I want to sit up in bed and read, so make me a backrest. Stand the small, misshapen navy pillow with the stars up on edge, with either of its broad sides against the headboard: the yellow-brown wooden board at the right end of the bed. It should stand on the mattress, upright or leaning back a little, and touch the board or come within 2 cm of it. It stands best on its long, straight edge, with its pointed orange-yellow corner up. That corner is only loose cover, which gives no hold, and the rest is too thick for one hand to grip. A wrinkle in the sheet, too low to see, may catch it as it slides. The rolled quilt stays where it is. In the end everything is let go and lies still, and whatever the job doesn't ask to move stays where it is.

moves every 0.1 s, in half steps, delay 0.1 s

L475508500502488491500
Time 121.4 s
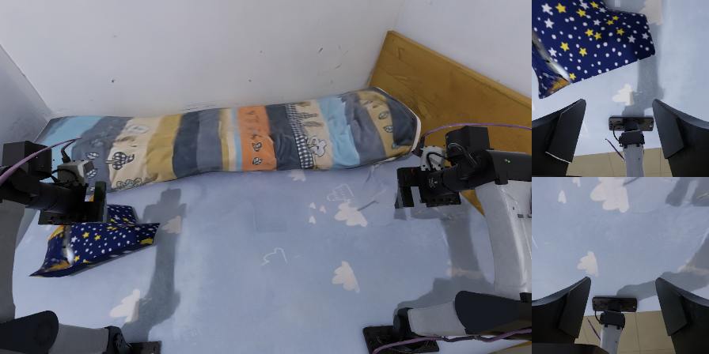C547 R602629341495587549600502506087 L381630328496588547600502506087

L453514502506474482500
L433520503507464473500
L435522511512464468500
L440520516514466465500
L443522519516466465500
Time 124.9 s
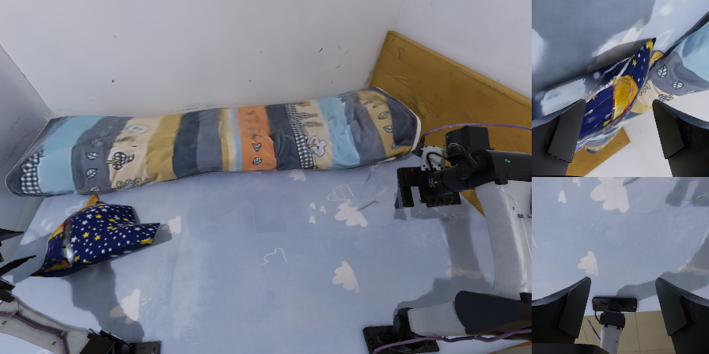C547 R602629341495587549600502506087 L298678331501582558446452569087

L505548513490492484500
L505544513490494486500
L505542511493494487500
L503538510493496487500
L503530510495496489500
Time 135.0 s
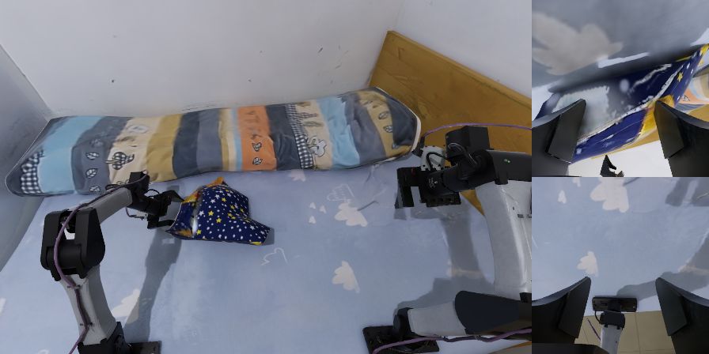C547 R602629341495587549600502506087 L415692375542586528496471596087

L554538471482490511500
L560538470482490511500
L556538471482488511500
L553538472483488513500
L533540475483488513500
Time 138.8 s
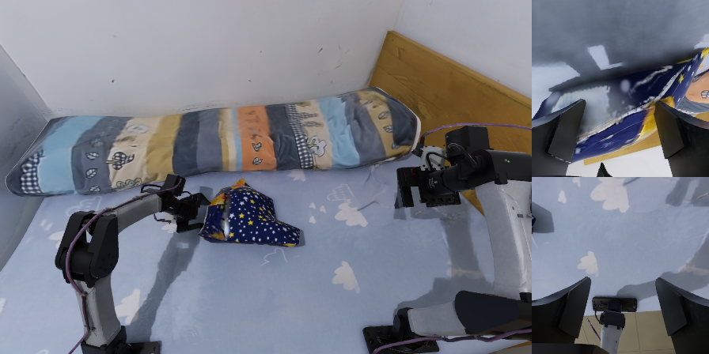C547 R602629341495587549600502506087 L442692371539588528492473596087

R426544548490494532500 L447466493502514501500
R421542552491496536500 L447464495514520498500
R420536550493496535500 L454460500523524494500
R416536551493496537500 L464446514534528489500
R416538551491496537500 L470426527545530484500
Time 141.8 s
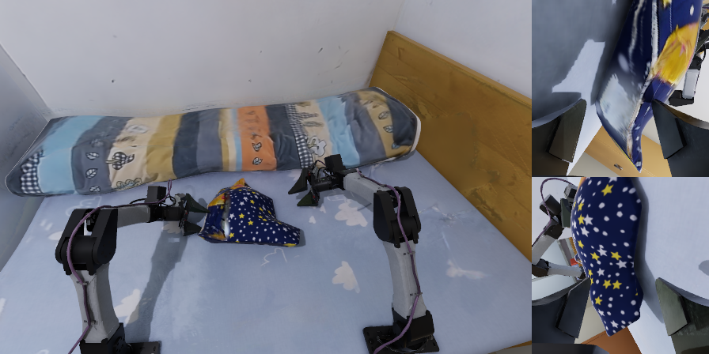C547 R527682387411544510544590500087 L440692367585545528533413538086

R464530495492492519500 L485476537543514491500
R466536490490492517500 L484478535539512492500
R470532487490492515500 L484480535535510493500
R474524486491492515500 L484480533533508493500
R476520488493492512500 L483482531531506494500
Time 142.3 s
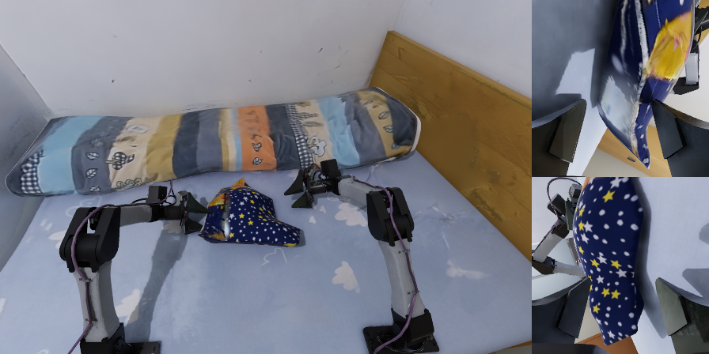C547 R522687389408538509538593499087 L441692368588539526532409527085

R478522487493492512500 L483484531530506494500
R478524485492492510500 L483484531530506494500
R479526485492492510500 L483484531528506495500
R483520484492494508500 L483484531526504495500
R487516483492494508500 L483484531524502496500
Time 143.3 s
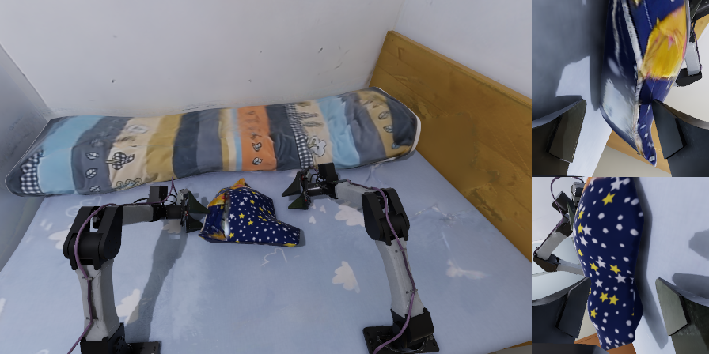C547 R520689389406533508533594499087 L441692369591534524531406518086

R493508489495496503500 L483484523514498498500
R497500495 L488486518512498499500
L495486514510500499500
L499486511510500499500
L502486506508502500500
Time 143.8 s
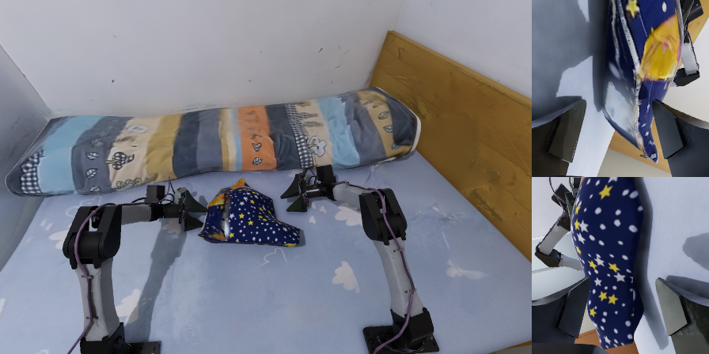C547 R518690387405531505531595497087 L439692371591533527530406515086

L501486504506502500500
L502488501
L502490501
L501492498
L501492498
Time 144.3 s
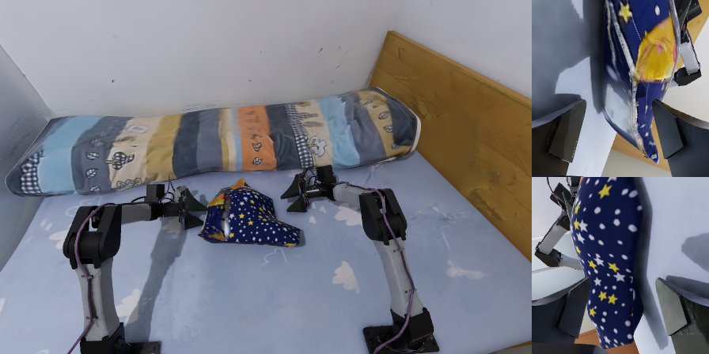C547 R518691387405531505531595497087 L439691372591532527530405512086

L503492497
L501492498
L501492498
L501492498
L501494498
L501494498
L501494498
L501494498
L501494498
L502494499
L502494499
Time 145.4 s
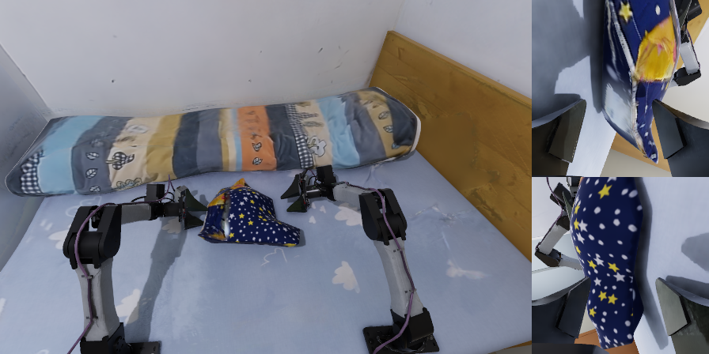C547 R518691387405531505531595497087 L439691372591532527530405513086

R484504488 L525496493
R468508473 L549500489502504499500
R458504474 L554500494
R447492481 L555504498
R444492484 L544506503
R449492487 L534510510501494502500
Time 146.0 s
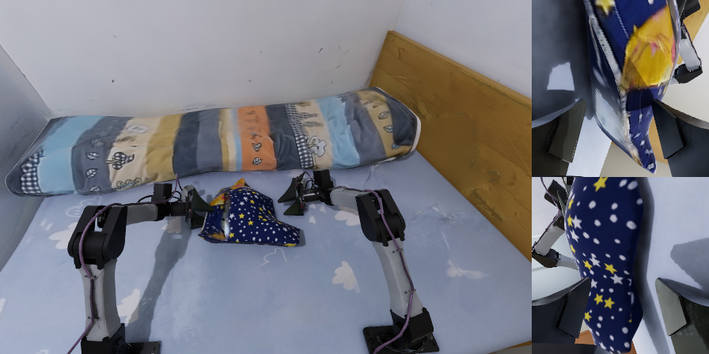C547 R514693383405530504530595498087 L446689370592531523529405510086

R458488488499500498500 L529510507501494502500
R465486486500498500500 L527510501500498500500
R456474474501492502500 L532502496502502499500
R445464465502486506500 L537496490503506497500
R441446456508482508500 L539482484511510495500
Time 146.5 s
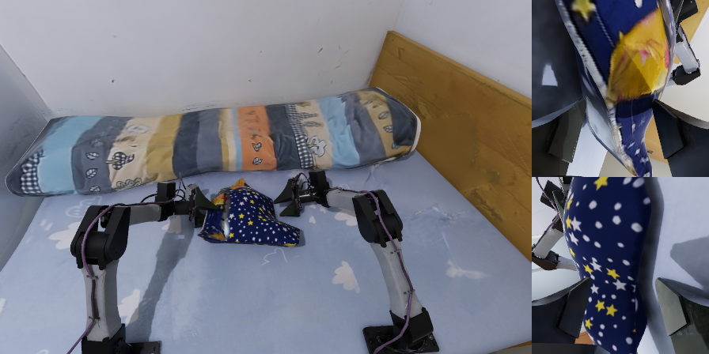C547 R511693382405530504530595497087 L449688371593530523528404510086

R434426447517480510500 L542466479519514493500
R433402435530476511500 L543450468535520491500
R430378423544474511500 L543434458549526489500
R433380433542474512500 L544436462547524490500
R437370434549476514500 L541426460555528488500
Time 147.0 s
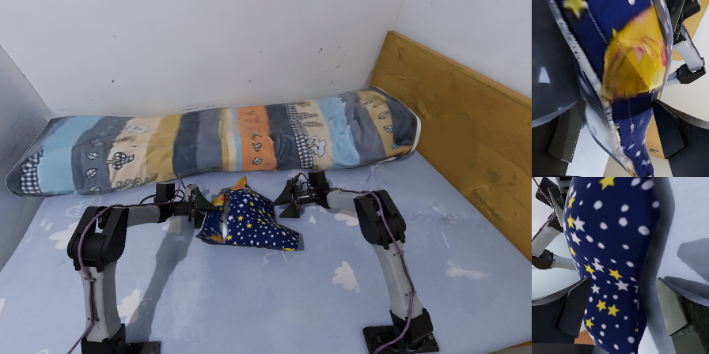C547 R510691379405532504532595501088 L450687369593529523528404505087

R440368431555476512500 L539422452559530489500
R444370420559476511500 L539422442565534489500
R444384436553476513500 L539432451555530490500
R446384438555476512500 L537432451557532489500
R449390433559478511500 L535438443560532491500
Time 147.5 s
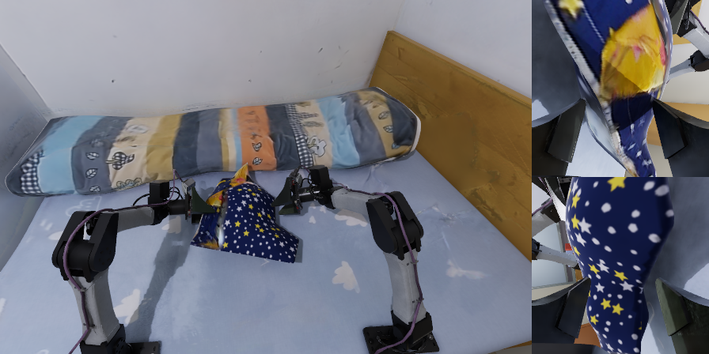C547 R508678372406532507533592523088 L449678365595523523528406478087

R448386419565478510500 L534438431564534491500
R448382414569478511500 L533436427572534491500
R451382416571478512500 L532434432577534492500
R451390416571480512500 L529440430577534492500
R453396415571480512500 L529446430577534494500
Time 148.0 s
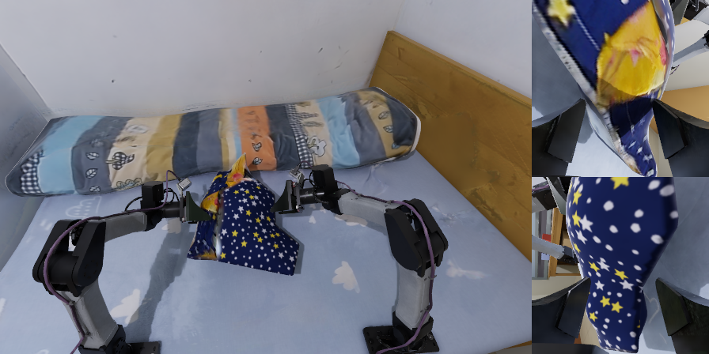C547 R508668362406532512534581548088 L449671356596518520525416453087

R455402417571482510500 L527452431578532496500
R458408418571484510500 L525456431578530498500
R459414416570484508500 L525462429578530498500
R461422415570484508500 L524468427576528499500
R464430417570486506500 L522476428572528500500
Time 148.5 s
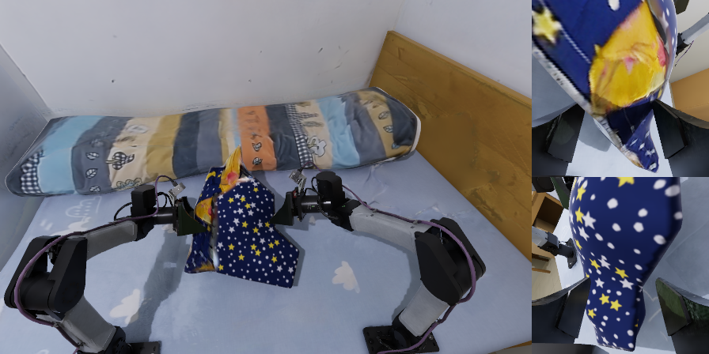C547 R506659349407530519534561572088 L448666346597515517522437425087

R467436420570490506500 L523484430573524502500
R467446420568490507500 L523490432571524502500
R468456419564490506500 L523496432571522502500
R472468425561494505500 L521502439569520504500
R476478426561496503500 L520506441570518506500
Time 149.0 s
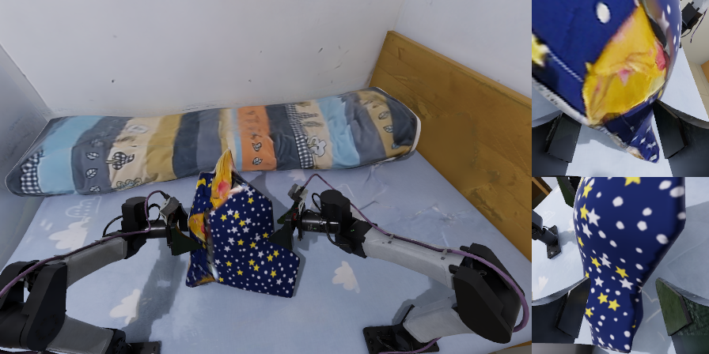C547 R505655335407525526533532589088 L447666335598515516520464409087

R482490432556500500500 L518512450568512507500
R487500441551502497500 L514518457564508508500
R493512458542504493500 L509528471552504509500
R499522473533508491500 L506538484540498512500
R504522493521510492500 L502540499526494512500
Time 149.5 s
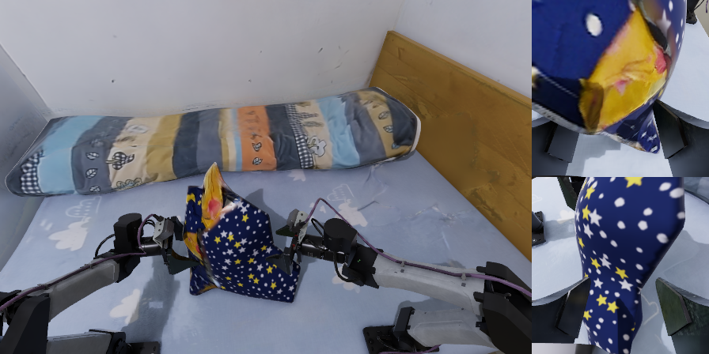C547 R503655323407518532533504594088 L446669326597515518519492402087

R510520506512512491500 L498542509516490512500
R524508506504510493500 L471532508509488510500
R536496497502508491500 L443522503507486511500
R546488492500508492500 L423516499504484509500
R537462501492496494500 L420508511500472506500
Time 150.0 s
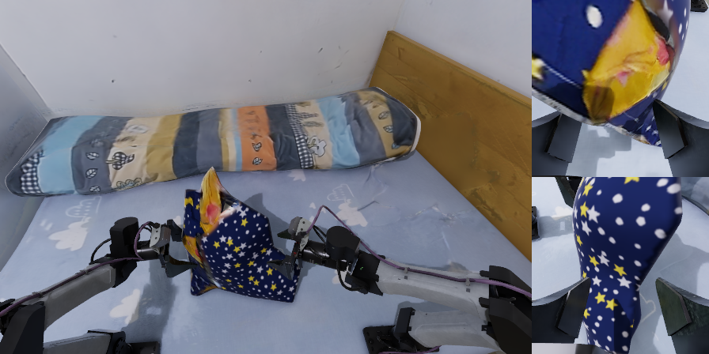C547 R505656320408518534534499594088 L442670326596517523523502403087

R523436510485486498500 L435498519497468503500
R505422519478476502500 L445492533496460501500
R488404511473466507500 L449496540492452500500
R484434496479470506500 L462508535490460501500
R487456489476470502500 L461510539492458500500
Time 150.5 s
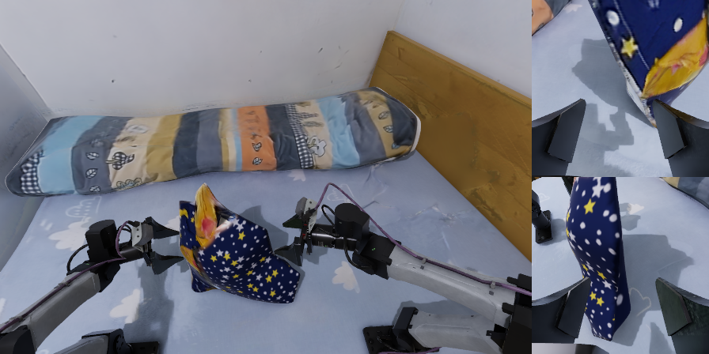C547 R508645325406521525527508596088 L431666329590517541540505409087

R488462487475472500500 L460508544494458500500
R487448497478474502500 L460506544494458502500
R492448500485482504500 L467506538496466501500
R496462493491488504500 L467506533498468501500
R499476490494492502500 L467506533498468501500
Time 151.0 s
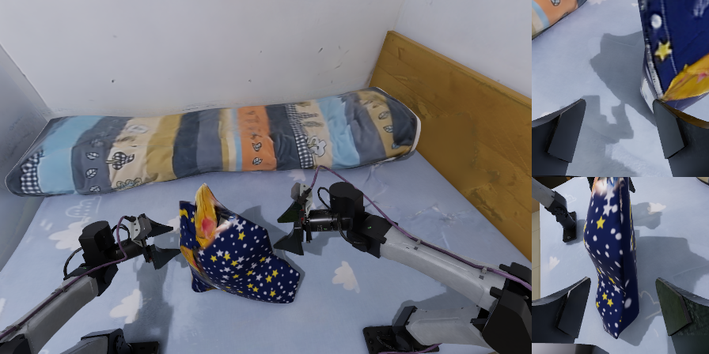C547 R506640325403524509514521597088 L427665334582519554554502416087

R499478496 L467504531500468500500
R499476502 L469506531500470500500
R497474505 L468506529500470500500
R497476505 L468508529498470501500
R499486502 L470508527498472501500
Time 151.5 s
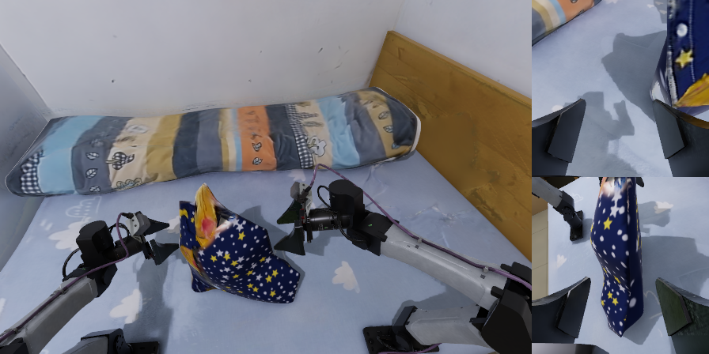C547 R506639324403524505511523597088 L424664337576519562563502422087

R501494502 L475508523500478500500
L480510518500482500500
L482508517502484499500
L483508515502486499500
L483508515502486499500
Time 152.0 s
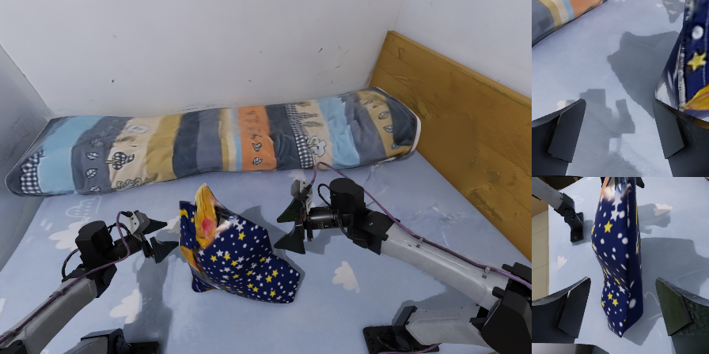C547 R506638324403523505511523597088 L422664338573520566567502426087

L487508512502488499500
L488504511502492499500
L494502508
L497502505
L501506502
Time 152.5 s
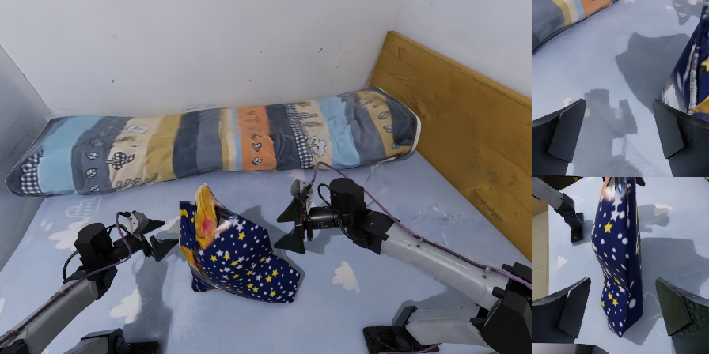C547 R506638324403523505511523597088 L421664340569519570571503430087

L500508500
L501506498
L501504498
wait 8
R472500495501508502500
R443500488501518502500
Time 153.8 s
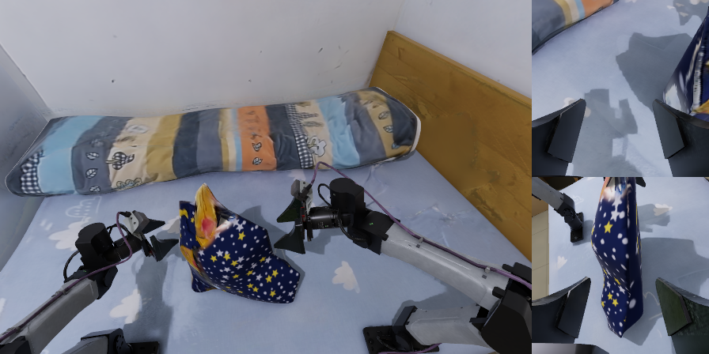C547 R506638324403523505511523597088 L420665340569519570571503430087

R418500497502518501500
R408498512502516501500
R408492535505516503500
R409490538505516505500
R409492530506512507500
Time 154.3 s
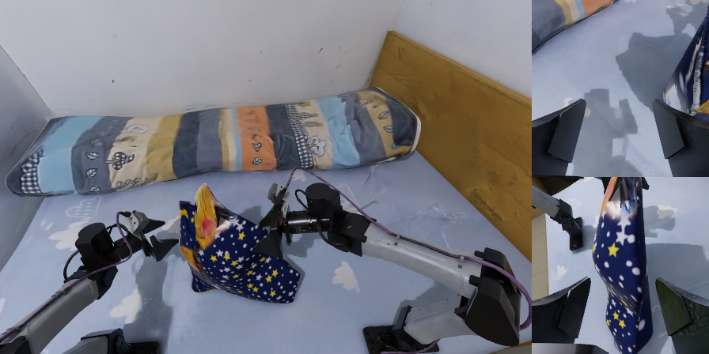C547 R491639323404526508515525596088 L420665340569519570571503430087

R407494524506510507500
R407500524505508505500
R405502525505508505500
R435500519505508505460
R464498512505508505460
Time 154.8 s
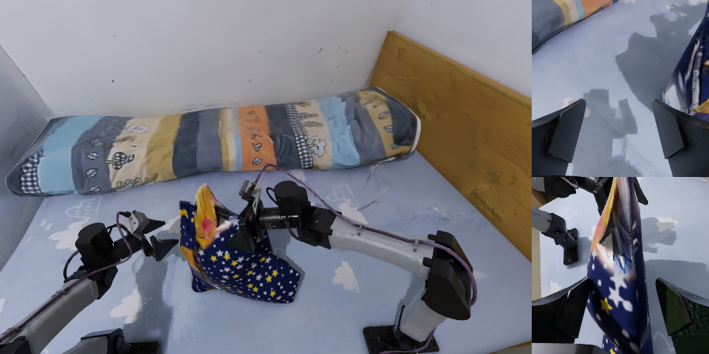C547 R474641327404525509516524596081 L421665340569519570571503429087

R487494505505508505460
R488498503505506503460
R488496503505506505460
R490496503505504505460
R490496503505504505460
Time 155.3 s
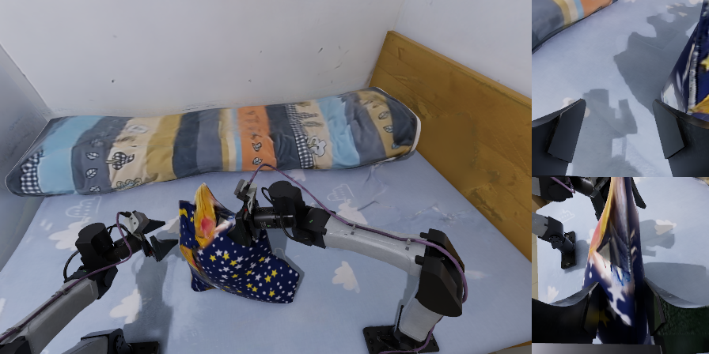C547 R472641327404525511517524596052 L421665340569519570571502429087

R493456504504504509490
R493416504505504513490
R515378525507506519490
R535342547509508525490
R533354541509506527490
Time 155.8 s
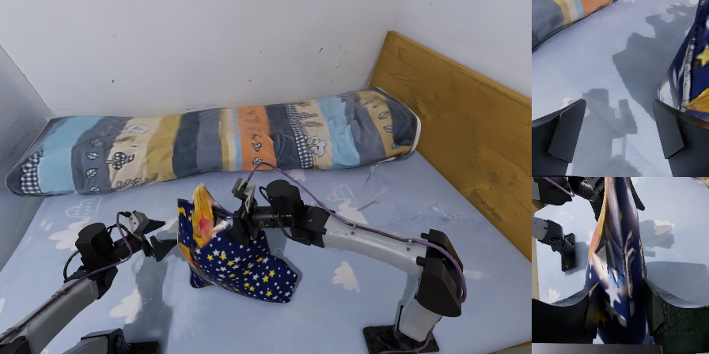C547 R471638328404526513520525595051 L421665340569519570571502429087

R565350549512510528460
R554368525511506526460
R576354521512506528460
R564356506514502529460
R550362495514498529460
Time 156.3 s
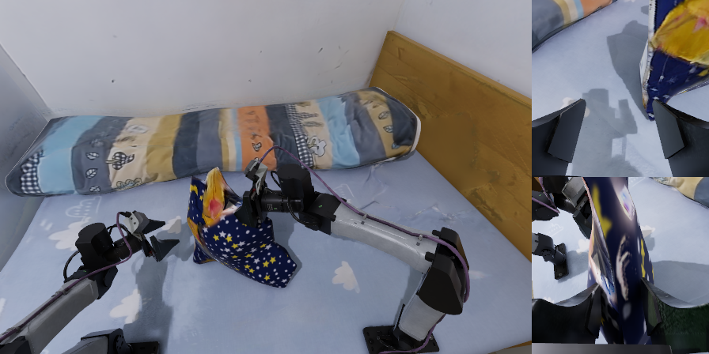C547 R478631339406525523529525592046 L421665340569519570571502429087

R533376483515494527490
R521394476512492524490
R518402475512490522490
R518400475512490522490
R517404477512492522490
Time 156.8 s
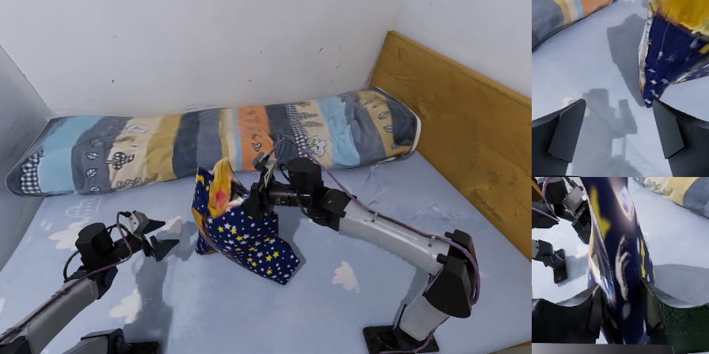C547 R481626340406522525530525592045 L421665340569519570571502429087

R513414480511492520490
R508436490510496516490
R500462500509498510490
R497482511505502505490
R497494513
